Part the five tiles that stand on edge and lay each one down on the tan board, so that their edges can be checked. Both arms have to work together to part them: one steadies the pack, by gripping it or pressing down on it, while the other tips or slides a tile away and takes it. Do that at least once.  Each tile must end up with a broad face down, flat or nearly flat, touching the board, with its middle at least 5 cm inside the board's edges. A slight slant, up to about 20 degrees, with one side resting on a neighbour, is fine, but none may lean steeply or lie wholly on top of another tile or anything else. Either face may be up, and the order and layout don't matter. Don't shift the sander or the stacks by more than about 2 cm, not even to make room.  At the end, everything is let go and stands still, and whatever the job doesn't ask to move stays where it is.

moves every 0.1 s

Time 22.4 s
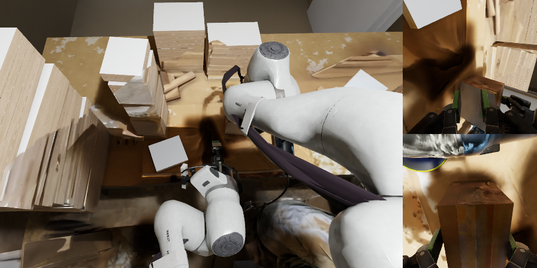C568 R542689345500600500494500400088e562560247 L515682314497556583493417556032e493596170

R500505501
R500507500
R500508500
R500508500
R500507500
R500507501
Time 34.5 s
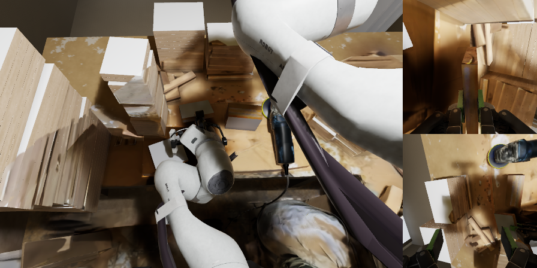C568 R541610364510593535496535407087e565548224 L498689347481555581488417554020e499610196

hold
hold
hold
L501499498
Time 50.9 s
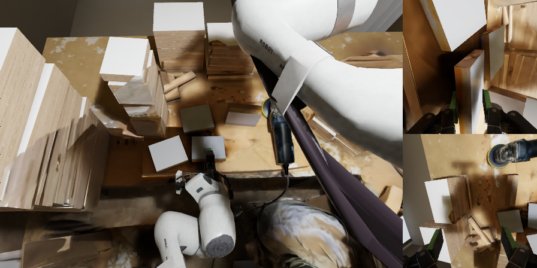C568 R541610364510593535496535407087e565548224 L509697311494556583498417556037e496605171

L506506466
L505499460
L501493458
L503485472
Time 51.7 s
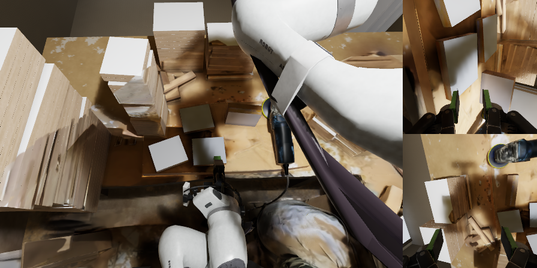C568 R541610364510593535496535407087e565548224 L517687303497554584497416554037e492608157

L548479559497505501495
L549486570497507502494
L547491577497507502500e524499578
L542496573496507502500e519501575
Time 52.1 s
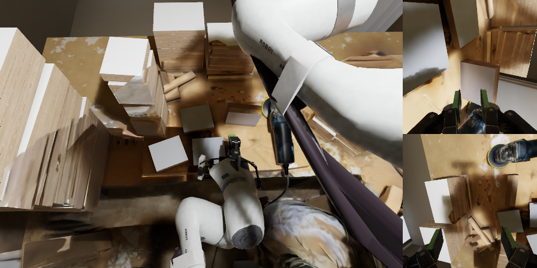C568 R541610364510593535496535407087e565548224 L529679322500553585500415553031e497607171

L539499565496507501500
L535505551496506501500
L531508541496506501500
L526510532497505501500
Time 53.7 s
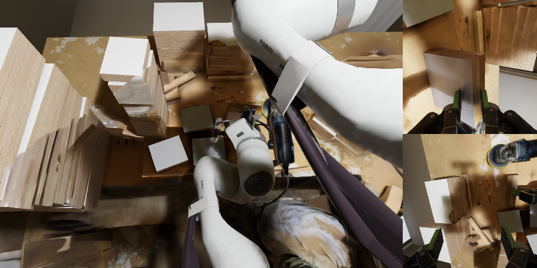C568 R541610364510593535496535407087e565548224 L542681346506556583506417555031e500612196

L501499497
L500499496
L500499496
L499499496
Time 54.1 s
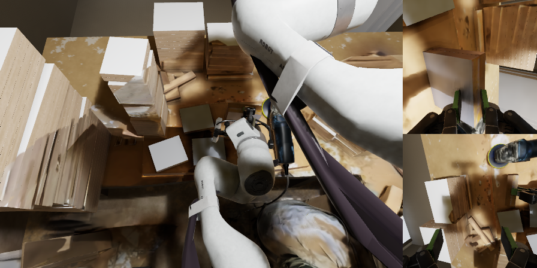C568 R541610364510593535496535407087e565548224 L542681346506556583505417556031e500612196

L499499497
L499499497
L499499497
L499499497
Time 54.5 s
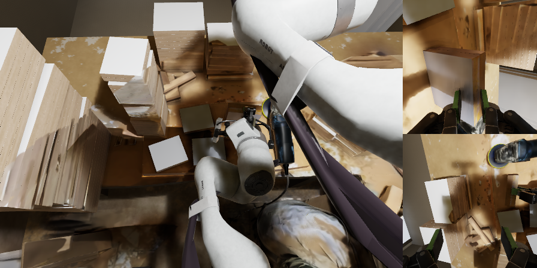C568 R541610364510593535496535407087e565548224 L542681346507556583505417556031e500612196

L498500497
L497500498
L496500499
L496500499
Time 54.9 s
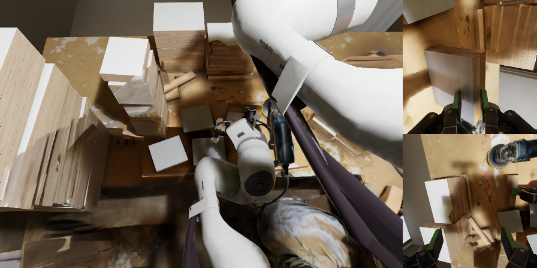C568 R541610364510593535496535407087e565548224 L542681345507556582505417556031e500612196

L498500499
hold
hold
hold
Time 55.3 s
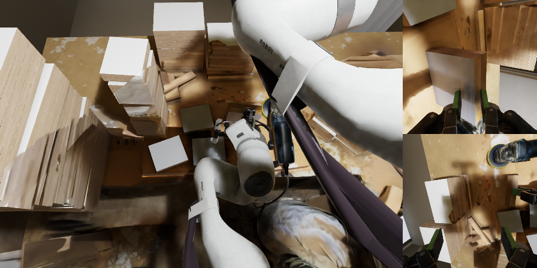C568 R541610364510593535496535407087e565548224 L542681345506556582505417556031e500612195

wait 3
L500503502
L500506503
L500509503
L500512503
L500513504
L500513505
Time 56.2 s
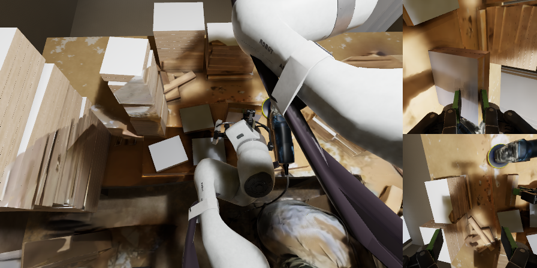C568 R541610364510593535496535407087e565548224 L542682344506557582505418557031e500612195

L500513503
L500514502
L499513496
L498513490
L498512484
L497512479
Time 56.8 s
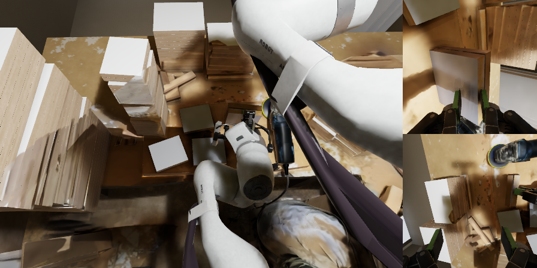C568 R541610364510593535496535407087e565548224 L542682343507556583505417555032e500612194

L497511477
L497510476
L497509479
L497508483
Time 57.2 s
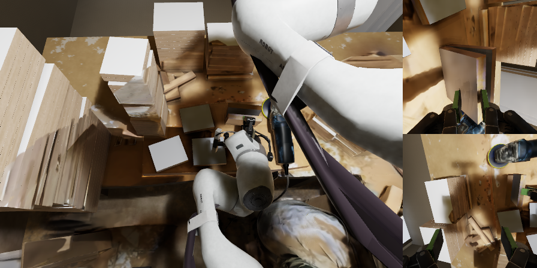C568 R541610364510593535496535407087e565548224 L541683337507555583506417555031e500611189

L497505490499499500535
L498502497499499499535
L498503503499499499530
L500504506499499499517
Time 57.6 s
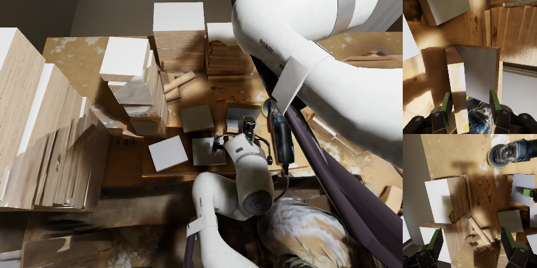C568 R541610364510593535496535407087e565548224 L541684335507556583506417556061e500611187

L500510504499499499490
L500516501500499499485
L500520496500499499472
L499522492501499498485
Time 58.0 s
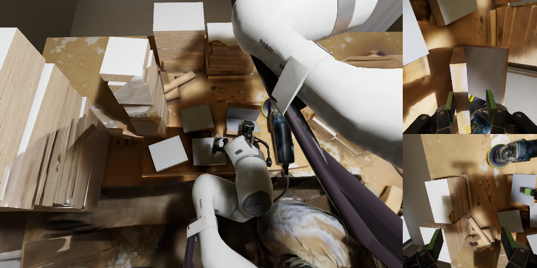C568 R541610364510593535496535407087e565548224 L541688333506558581506419558041e500611187

L499520492502499498477
L499516493503499498490
L500509498504499499466
L500504501504499499475
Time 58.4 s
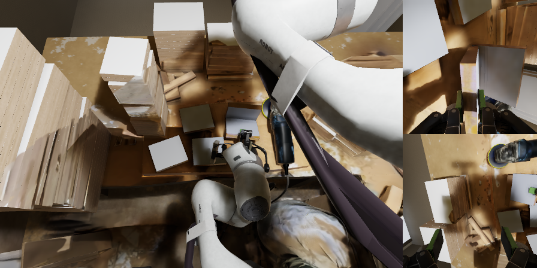C568 R541610364510593535496535407087e565548224 L540692330506559580506419559022e500612186

L501500504504499498476
L501501504504499499480
L501501504504499499480
L501502504504499499480
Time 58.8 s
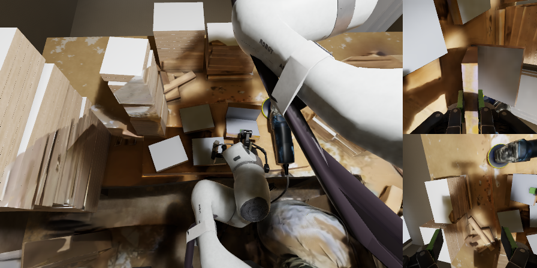C568 R541610364510593535496535407087e565548224 L540692330507558581506419558020e500612186

L501502504503499499490
L500502504
L500502504
L501501504
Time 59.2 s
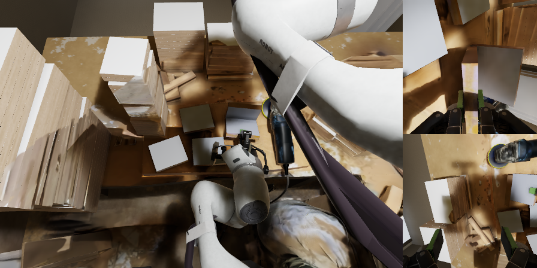C568 R541610364510593535496535407087e565548224 L540692330507556583505417556020e500614185

L501496499
L501490494
L500486485500502500490
L499482476500503500490
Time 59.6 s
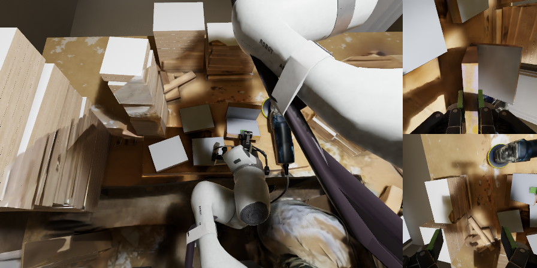C568 R541610364510593535496535407087e565548224 L541692329507555583505417555020e500614184

L498483466499504500490
L498485458498505500490
L503488459497505500490
L509491463497505500490
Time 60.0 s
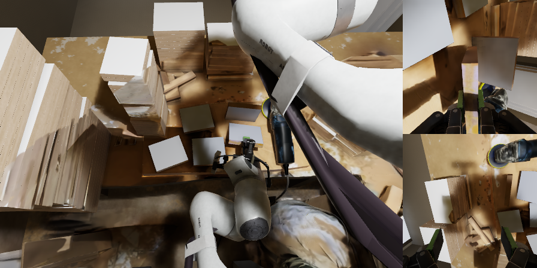C568 R541610364510593535496535407087e565548224 L543689321510554584507416553020e499612178

L510496473497504500490
L510500483497503500490
L504500491497501501490e498495496
L501500496e499495499
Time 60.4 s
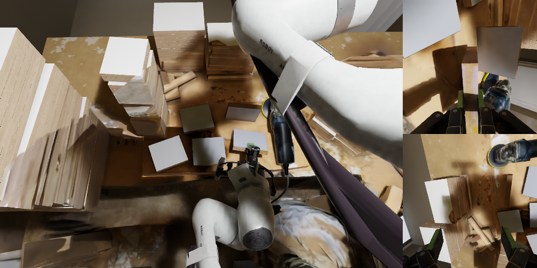C568 R541610364510593535496535407087e565548224 L546690316512555583508416554020e498611174

L500499498
L501497498
L501496498
L501495498
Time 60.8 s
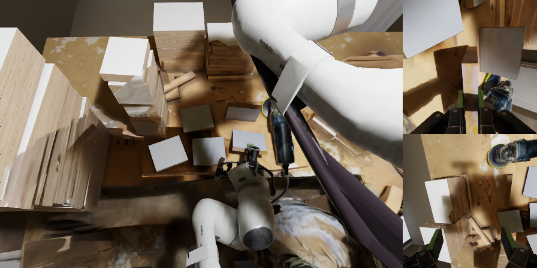C568 R541610364510593535496535407087e565548224 L545690316511556582508417555020e498611174

L501496498
L501497498
L500498498
hold
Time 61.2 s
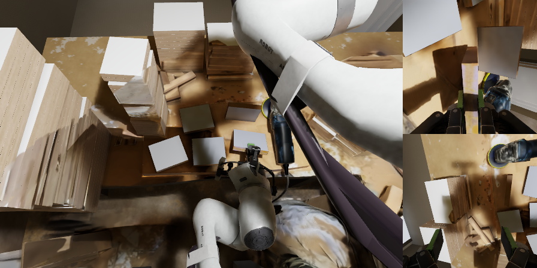C568 R541610364510593535496535407087e565548224 L546689316511556582508417555020e498611174

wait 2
L499505498
L498510497
L498514496499501500514
L498516495
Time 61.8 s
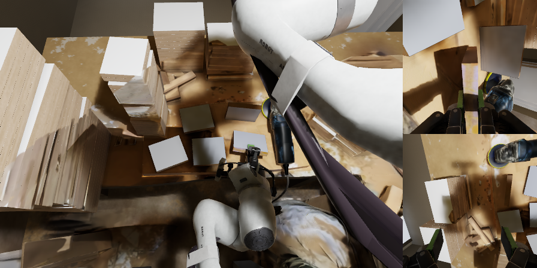C568 R541610364510593535496535407087e565548224 L546691315511557582509418556023e498611173

L498517497500500499511
L498517500
L498517501501500499504
L498519503502500499505
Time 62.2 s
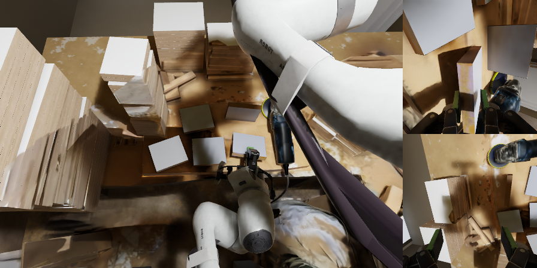C568 R541610364510593535496535407087e565548224 L546695313511558581509418557034e498611173

L498516500502500499505
L497513496
L496509485
L494506474503500499500
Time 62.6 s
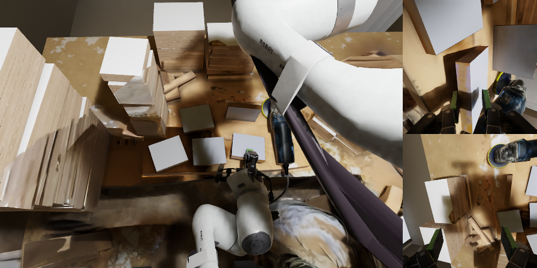C568 R541610364510593535496535407087e565548224 L546697311512559580509419558036e498612172

L492499469503500499500
L491493467503500499500
L492485480502499499500
L494481494499498499500
